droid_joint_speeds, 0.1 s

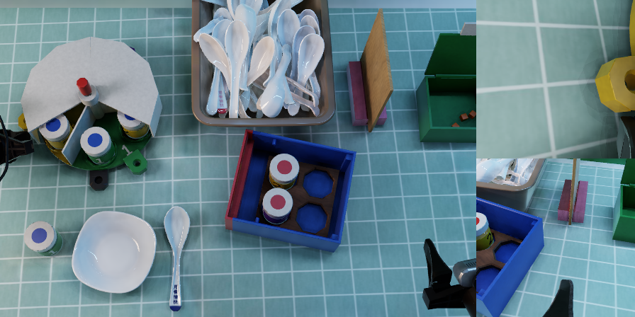R joints 9 33 -16 6 15 -6, 226 -254 191, 87 16 -47, 19 -98 0, 70. L joints 28 121 -72 -62 43 76, 448 399 27, 54 -36 -76, -12 -93 35, 0. Camera 53 40 1034, 33 0 -94, -1 -100 0

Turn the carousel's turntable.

[0.00, 0.00, 0.00, 0.00, 0.00, 0.00, 0.29, -0.16, -0.82, 0.90, 0.19, -0.33, 0.00, 1.00]
